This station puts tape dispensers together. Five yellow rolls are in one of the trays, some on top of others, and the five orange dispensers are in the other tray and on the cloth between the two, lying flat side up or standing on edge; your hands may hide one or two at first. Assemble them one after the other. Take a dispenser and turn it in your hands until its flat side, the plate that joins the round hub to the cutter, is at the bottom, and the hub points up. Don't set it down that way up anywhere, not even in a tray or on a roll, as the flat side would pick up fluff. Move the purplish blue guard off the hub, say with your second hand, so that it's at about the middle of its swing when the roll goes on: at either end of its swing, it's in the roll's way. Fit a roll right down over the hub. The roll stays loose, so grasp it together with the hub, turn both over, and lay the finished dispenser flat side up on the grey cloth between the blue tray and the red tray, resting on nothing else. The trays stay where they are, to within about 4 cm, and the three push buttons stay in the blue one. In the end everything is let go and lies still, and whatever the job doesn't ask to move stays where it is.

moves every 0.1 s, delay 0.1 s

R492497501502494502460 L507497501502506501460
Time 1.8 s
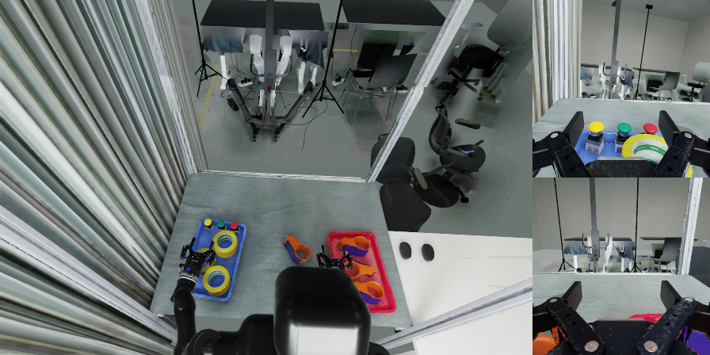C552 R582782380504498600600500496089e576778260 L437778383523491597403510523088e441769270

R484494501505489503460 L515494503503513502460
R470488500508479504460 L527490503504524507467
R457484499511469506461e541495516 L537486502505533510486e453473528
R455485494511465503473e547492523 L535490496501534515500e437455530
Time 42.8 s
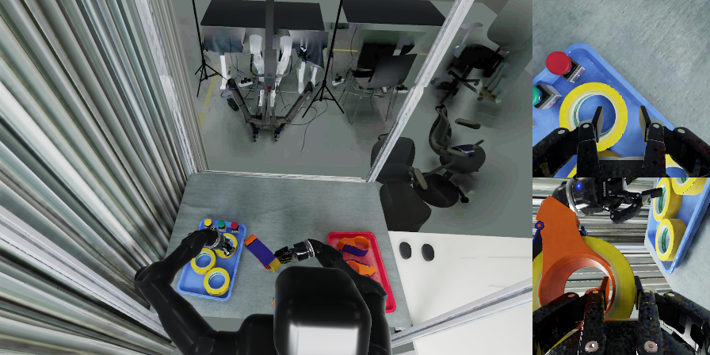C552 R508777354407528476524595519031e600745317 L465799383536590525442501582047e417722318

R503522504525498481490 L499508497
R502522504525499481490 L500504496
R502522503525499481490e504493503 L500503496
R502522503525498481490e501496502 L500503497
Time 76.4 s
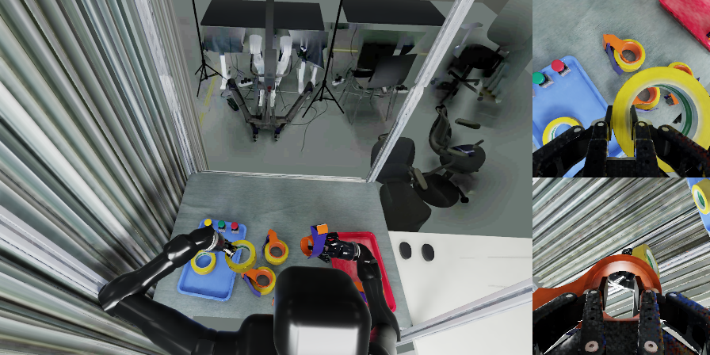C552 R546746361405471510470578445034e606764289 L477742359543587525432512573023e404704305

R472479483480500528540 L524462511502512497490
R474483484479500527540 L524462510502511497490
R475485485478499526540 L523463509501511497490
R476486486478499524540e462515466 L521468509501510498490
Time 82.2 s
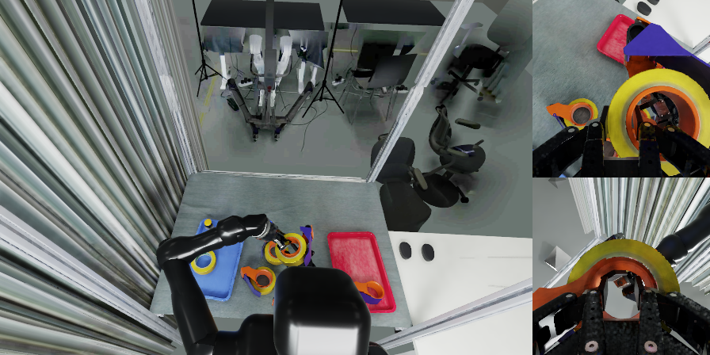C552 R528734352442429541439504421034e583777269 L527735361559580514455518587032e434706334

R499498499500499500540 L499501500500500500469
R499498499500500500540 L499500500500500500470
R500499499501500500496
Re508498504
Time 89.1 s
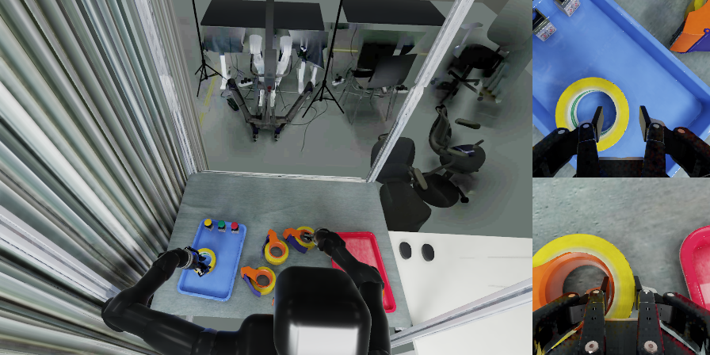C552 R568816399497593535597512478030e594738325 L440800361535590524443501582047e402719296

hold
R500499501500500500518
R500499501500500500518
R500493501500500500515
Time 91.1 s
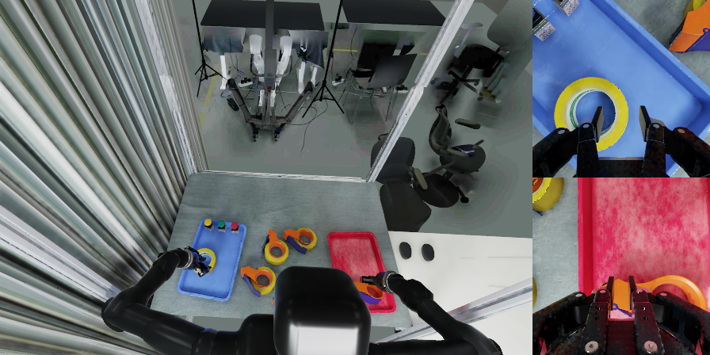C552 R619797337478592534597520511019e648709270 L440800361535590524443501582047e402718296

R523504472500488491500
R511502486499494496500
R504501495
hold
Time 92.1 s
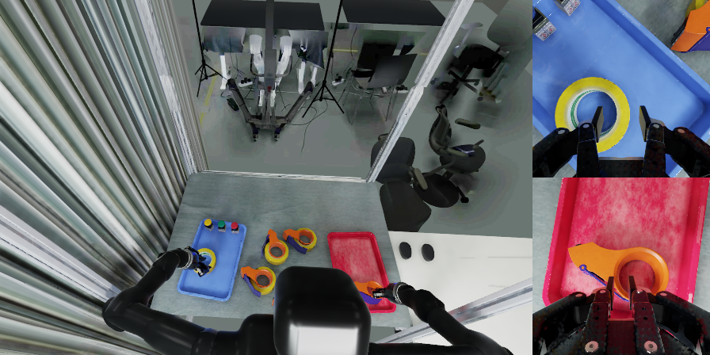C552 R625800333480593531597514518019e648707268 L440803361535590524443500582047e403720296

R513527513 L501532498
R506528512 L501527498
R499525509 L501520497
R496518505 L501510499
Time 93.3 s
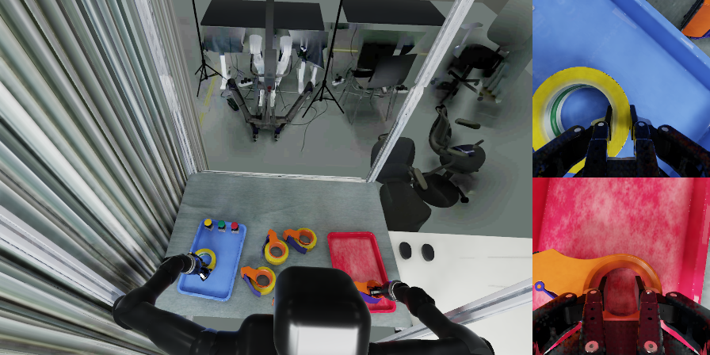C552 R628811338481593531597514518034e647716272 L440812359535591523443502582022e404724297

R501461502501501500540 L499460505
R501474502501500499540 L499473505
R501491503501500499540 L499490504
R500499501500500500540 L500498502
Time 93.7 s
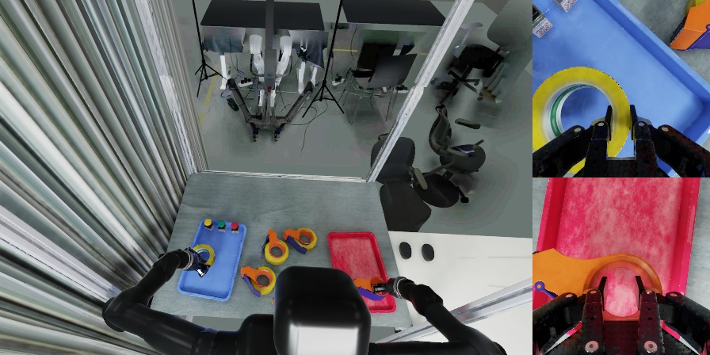C552 R628802338481593531597514517034e648710270 L440802360535591523442501582022e402719296

R501499501500500500540 L500499502
R500499501500500500540 L500499502
R500499501501500500540 L500499502
R500499501501500500540 L500499502
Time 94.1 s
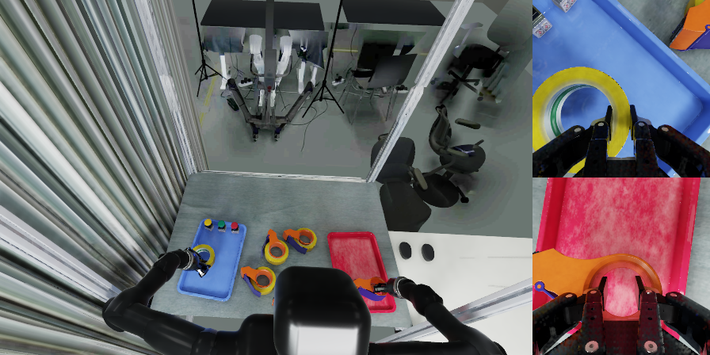C552 R628802338481593531597514517034e648710270 L440802360535591523442501582022e402719296

R500499501500500500540 L500499502
R500500500500500500540 L500499502
R500500501500500500540 L500499502
R500499501500500500540
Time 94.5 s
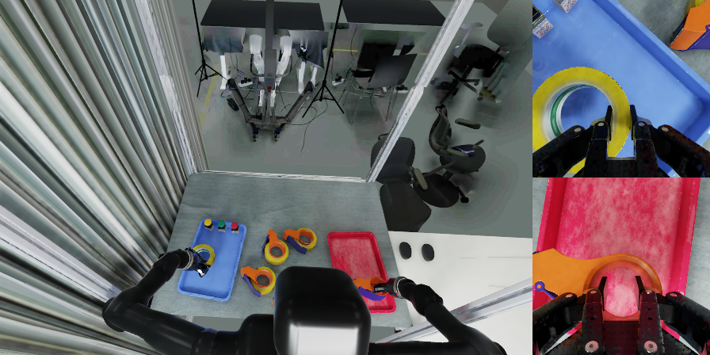C552 R628802338481593531597514517034e648710270 L440802360535591524442501582022e402719296

R499499501500500500540
R499499501501500500540
R499499501501500500540
R500500501500500500540
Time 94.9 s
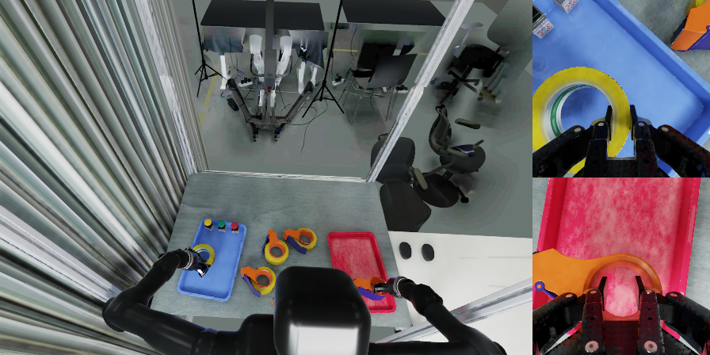C552 R628801338481593532597514518034e648710270 L440801361535591524442501582022e402719296

R501500500500500500540
R500500500500500500540
R500499501500500500540
R500499501500500500540
R500499501501500500540
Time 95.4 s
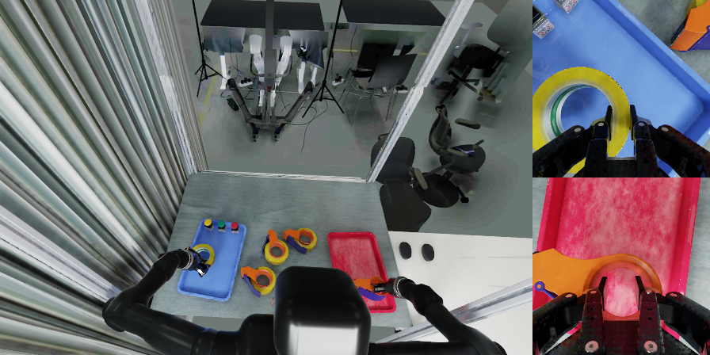C552 R628802338481593531597514518034e648710270 L440801361535591524442501582022e402719296

R500499501501500500540
R500500500500500500540
R500500500500500500540
R500500500500500500540
R491497501498502504540 L503494499
R482494501496504509540 L507488499
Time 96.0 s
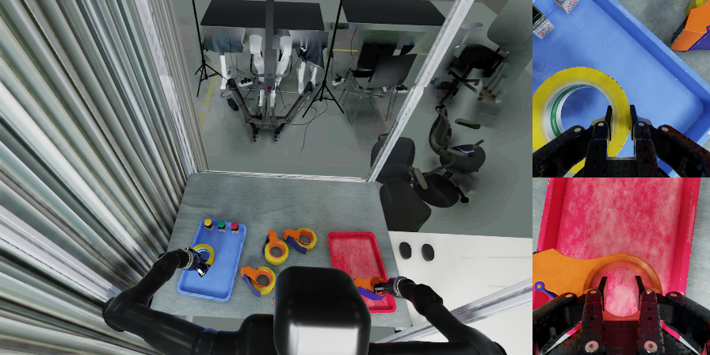C552 R627801338479593530597517516034e648710271 L441801361535591524442501582022e402719296

R463486504492506517540 L511480499500501499490
R449481505488508524540 L514476499499502498490
R442476507488508526540 L517470499
R442474506486508526540 L520465498500502499490
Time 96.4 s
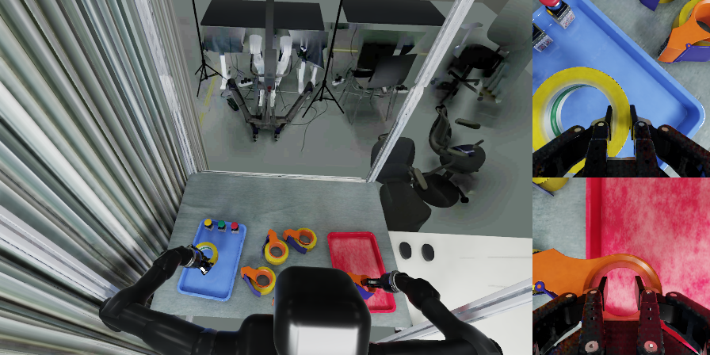C552 R608795339453586520587549499034e647713274 L447791360537590522443503582022e401715295

R442472506485507527540 L522462498500502498490
R442470507485506528540 L523461499500502498490
R444469506485505527540 L523461499501502498490
R444468506485505527540 L523460499501502498490
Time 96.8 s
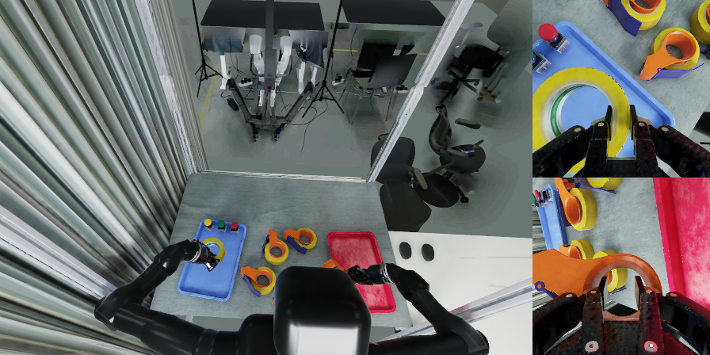C552 R580780342419558509554580474034e643721280 L458774358541589520446506584022e400711296

R446467506484504527540e487529513 L522461498500502498490
R447467505484502528540e484532513 L523461499500502498490
R449467505483502529540 L523461498500502498490
R452468505483501528540 L525460498501503498490
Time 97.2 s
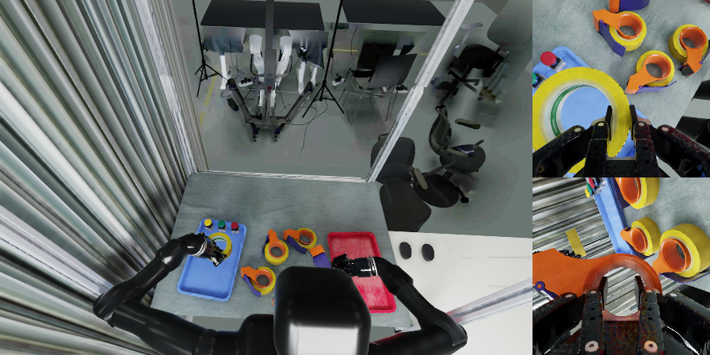C552 R561767345403525503521587455034e638731286 L466760357544588518448508585022e400708298

R454466507483501528540 L525460499501503498490
R456467507483500528540 L525461499500502497490
R458469508483500528540 L524461498500502497490e507500516
R460470508483499528540 L524461498500503498490e509500518
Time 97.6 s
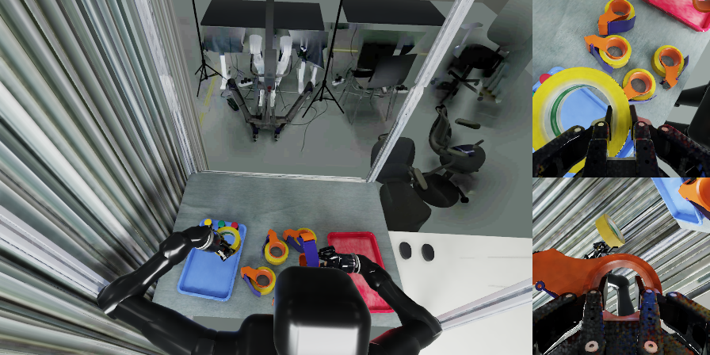C552 R543753349402483504484574435034e628744292 L475744356547587517450511586022e403705303

R463472510483499528540e461538506 L526462498500503498490
R465473511483499528540e457538503 L525461498501503498490
R468475512482500528540 L524461498501502498490
R470477512482500528540 L523463498500502498490
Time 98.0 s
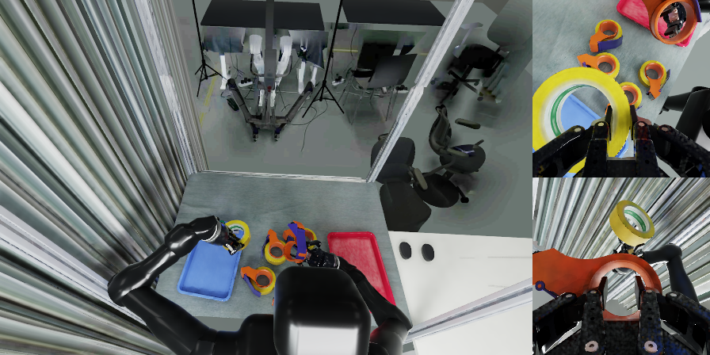C552 R529741355417445512459544420034e612757295 L485728355550585515452513587022e408703311

R472480513482499527540 L521468498500503498490
R473483514482499526540 L518472499
R480488510487500519540 L514478499501501499490e507483509
R487492506492500512540 L510483499e504483504
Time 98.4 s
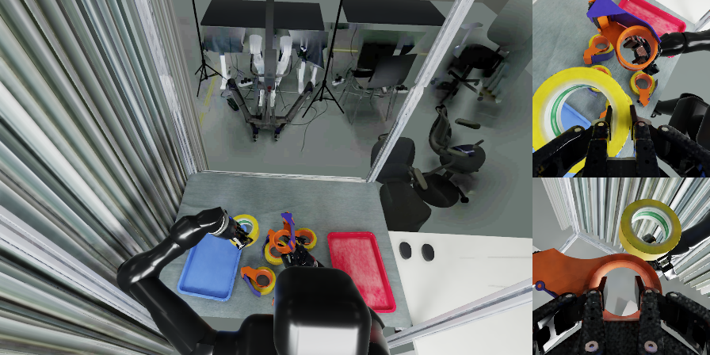C552 R519734361441424527450508414034e595766296 L493716353553584513455514588022e412699317

R495496504496500506540 L503492500
R498499501499500502540e493504497 L501498500
R500500500500500500540
R500500499500500500540
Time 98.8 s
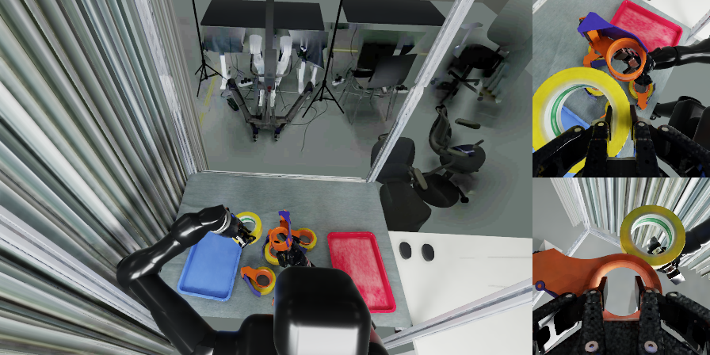C552 R518733362445422530449503414034e590768295 L494714353553584514455514588022e413696318

R500499499500500500540
R500499499500500500540
R500499500500500500540
R500499500500500500540
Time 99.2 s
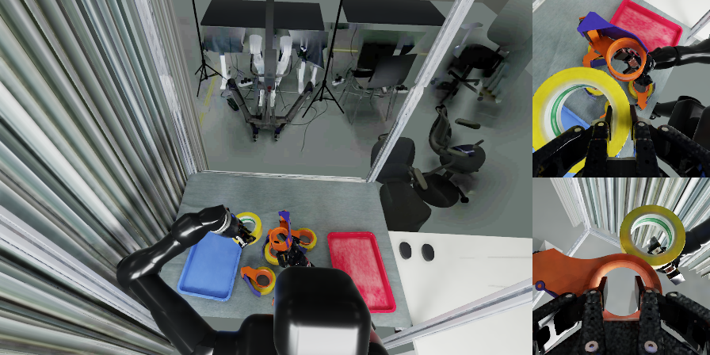C552 R518733362445422530449503414034e590768295 L495715354552584514454513588022e417695321

R500499500500500500540
R500499500500500501540 L518500501502500503490
R500499500500500501540 L537500502504500506490
R500499500500500500540 L554502500506502509490
R501499500500500500540 L560504500508501510490
R501499500500500500540 L540509498505502506490e534481521
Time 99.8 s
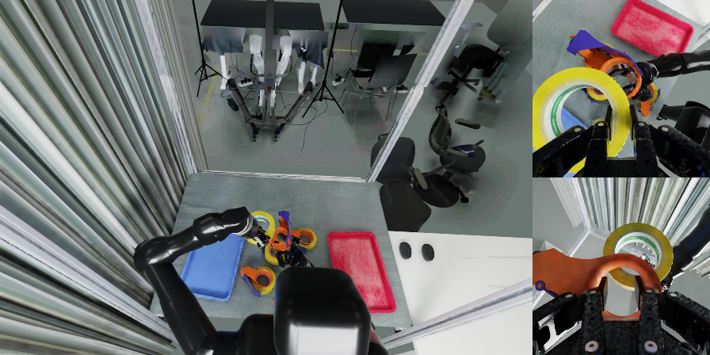C552 R518733362445422530449502414034e590768295 L513716354542588522452502587022e426691329

R501500500500500500540 L517512496502503503490e511489506
R500500500500500500540 L510507498
R500499500500500500540 L517500497
R500499500500500500540 L520498497
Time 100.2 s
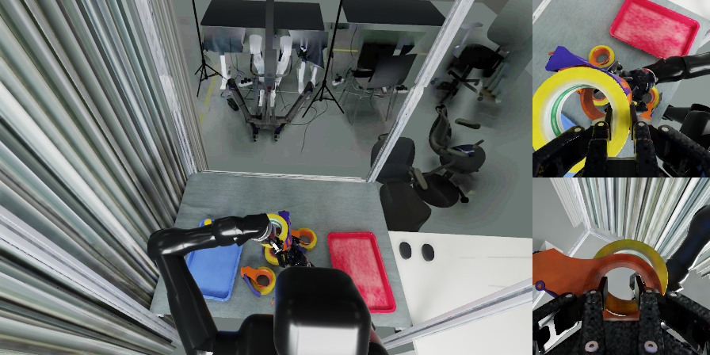C552 R518733362445422530449502414034e590768295 L521719352540589522454500589022e436687334

R501499500500500500540 L519499497
R501499500501500500540 L519500495e514491505
R501500500501500500540 L519501494e514490505
R500500500500500500540 L509502497
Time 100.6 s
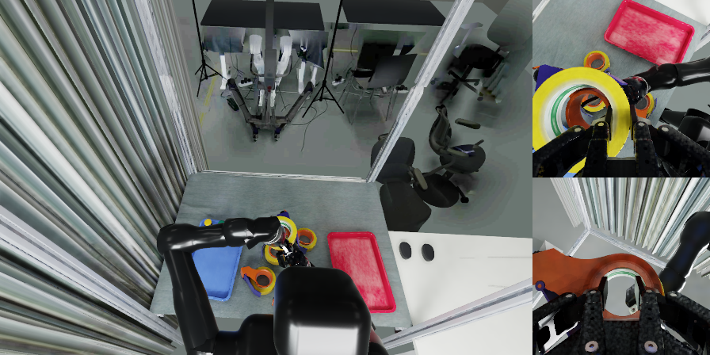C552 R518733362445422530449503414034e590768295 L527719350541589522453499589022e441685336

R500499499500499500540 L501504500
R500499499500499500540 L496505502
R500499500500500500540 L493505503
R500499500500500500540 L491504504
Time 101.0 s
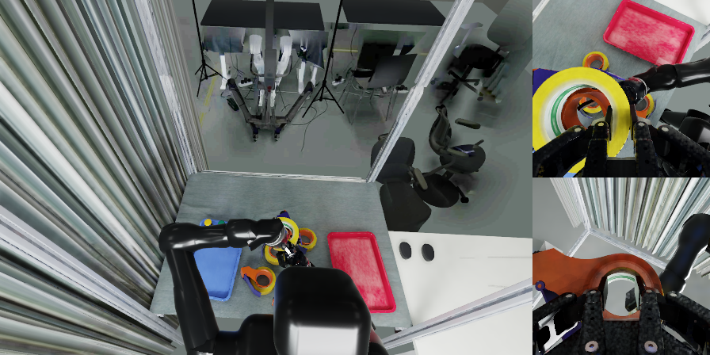C552 R518733362445422530450503414034e590768295 L527720350541589522454499589022e441685336

R500499500500500501540 L491504504
R500499499500500501540 L495504502499500497490
R500499500500500500540 L498504501499500496490
R500499500501500500540 L499504500498500494490
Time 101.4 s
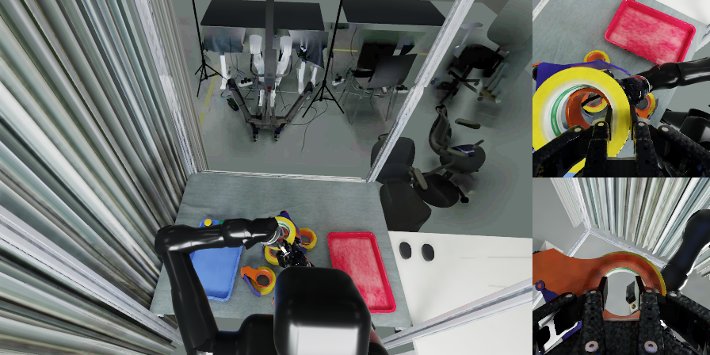C552 R518733362445422530449502414034e590768295 L525722352543588521454501589022e437688335

R500498499501500500540 L499503500497500491490
R500499499500500500540 L499504500496500491490
R500499499500500500540 L499504500496500491490
R500499500500500500540 L500504500497500493490
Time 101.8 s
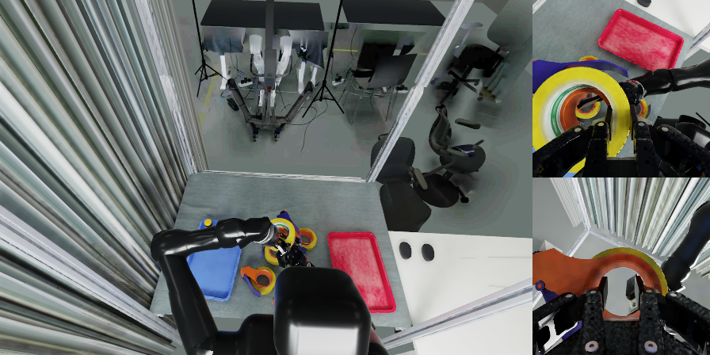C552 R518733362446422530449503414034e590768295 L525723352553583516455512589022e434693334

R500499500500500500540 L500504500498500495490
R500499500500500500540 L501502499499501497490
R500499500500500500540
R500499500500500500540
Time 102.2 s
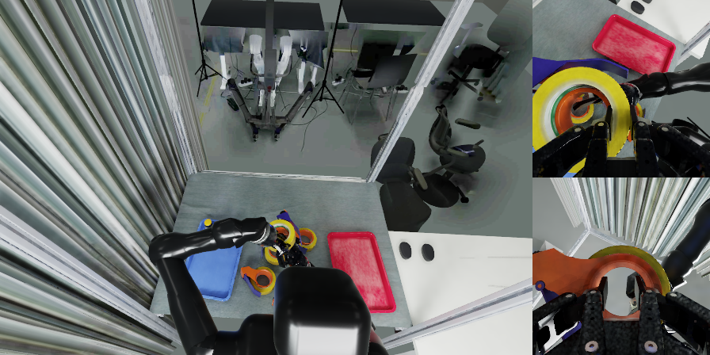C552 R518733362445422530449502414034e590768295 L525724352557581514456515588022e432696333

R500499500500500500540
R500499500501500500540 L500500500500500499526
R501499500501500500540 L501501500500500499526
R500499500500500500540 L502510500499499500521
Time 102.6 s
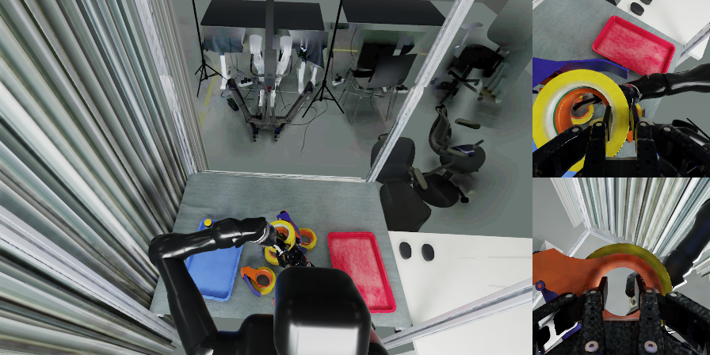C552 R518733362445422530449503414034e590768295 L525724352558580515456516588042e432697333

R500498499500499501540 L503519501498498500505
R501499499500499501540 L504523501
R501499500500500501540 L504522500498499501500
R500499500501500500540 L502514500498499501460
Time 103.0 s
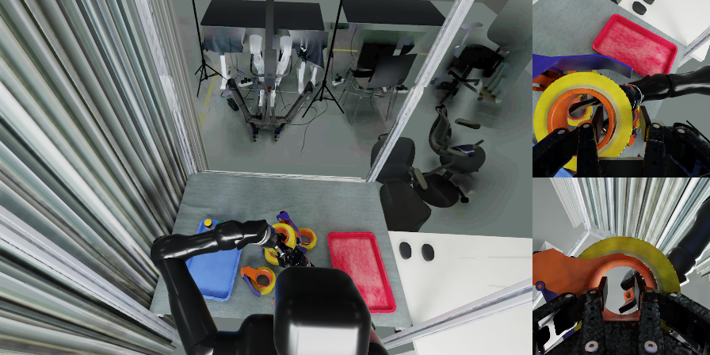C552 R518733362445422530449502414034e590768295 L527731353557581515454517587046e432699333

R500499500501500500540 L501505499499500501460
R500499500500500500540 L500501499500500500467
R499499500500500500540 L500501499500500500469
R499499500500500500540 L500500499500500500469
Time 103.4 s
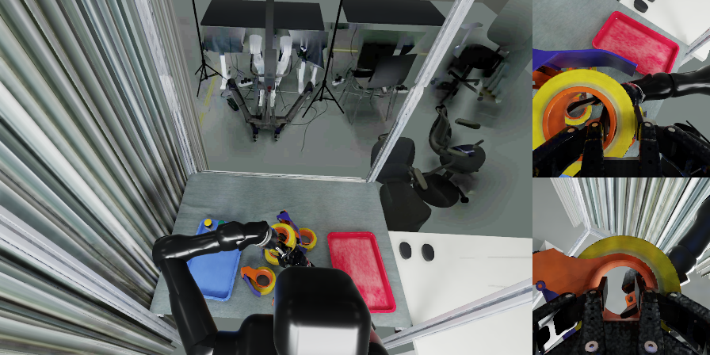C552 R518733362445422530449503414034e590768295 L527732353557581515453517587032e433700333

R500499500500500500540 L500500499500501500469
R500499500500500500496
hold
R500500500
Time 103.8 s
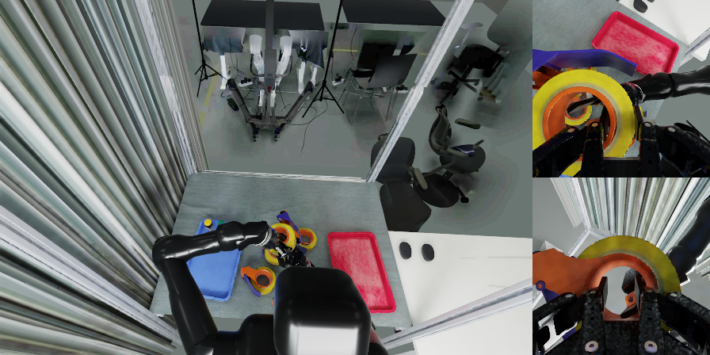C552 R518733362445422530449503414033e590768295 L527732353557581514454517587032e433700333

R500501500
R502508499
R503515499
R503521499
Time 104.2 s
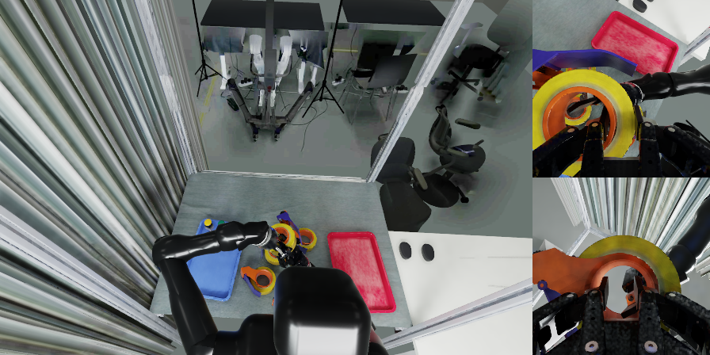C552 R519735362446421529449503414032e590768294 L527732353557581514454517587032e433700333

R504523499
R494518491502511497525
R483513484505522495525
R481509480504523497516
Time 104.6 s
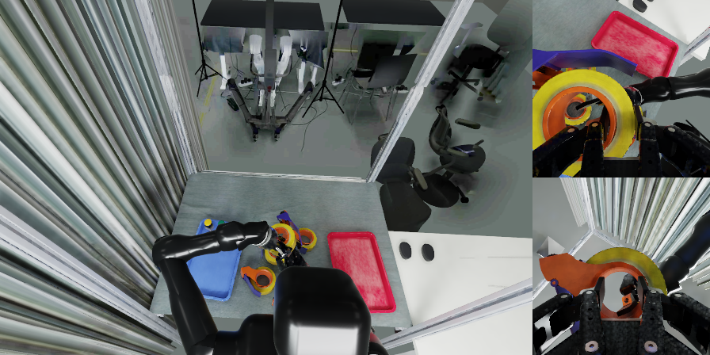C552 R516743358449422537432510427055e586771289 L527732352557581514454517587032e433700333

R483507482503522497500
R488494489502511498500
R492481496
R495477500
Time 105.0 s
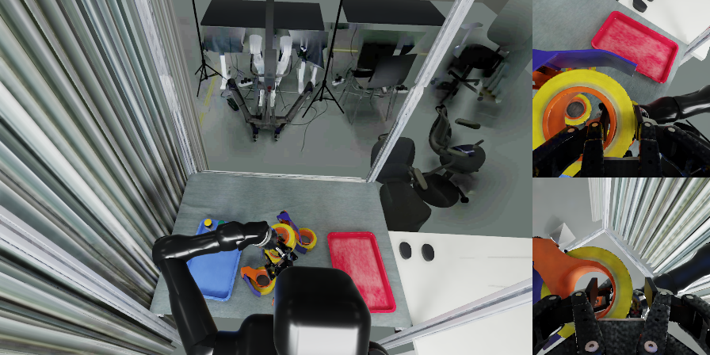C552 R511740355452423543423513438057e582774283 L527732352557581514454517587032e433700333

R496480501
R498489501500500500460
R499495500500500500460
R499499500500500500460
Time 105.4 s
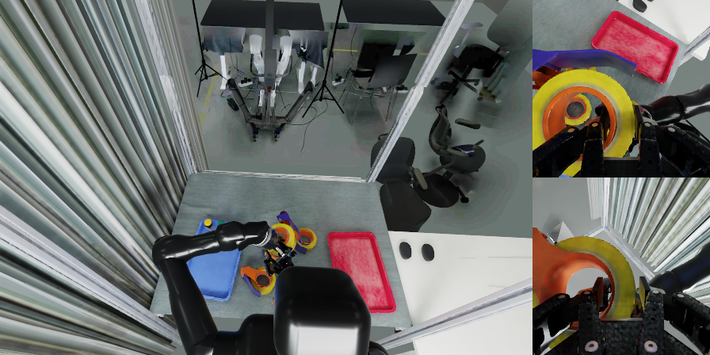C552 R510735355452423543423513438033e582774284 L527732353557581514454517587033e433700333

R500501500500500500468
R500501500500500500469
R500500500500500500469
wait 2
L500499500500500500516
L500499500499500500516
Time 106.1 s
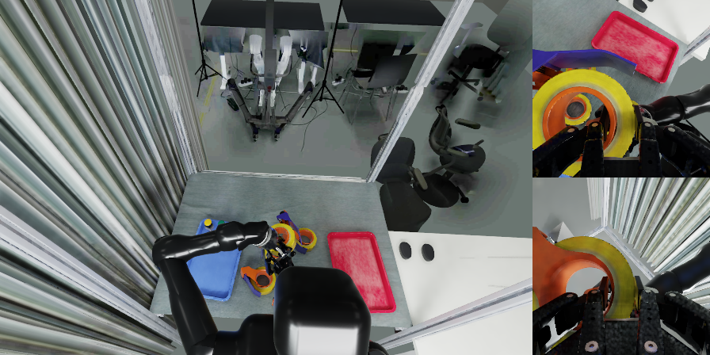C552 R510735355452423543423513438032e582774284 L527732352557581514454517587034e433700333

L498494500500500500512
R500500499501500500470 L497490502
R500500499501500500470 L488481503
R500500499500500500470 L480474503
